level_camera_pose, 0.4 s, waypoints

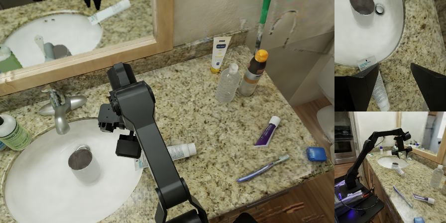R -97 646 344, -14 95 28, 13 -26 96, 59. Camera 758, 0 85 52, 100 1 0
R476662336486595528513474596059

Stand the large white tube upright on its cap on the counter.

R490669328518597515492487599066
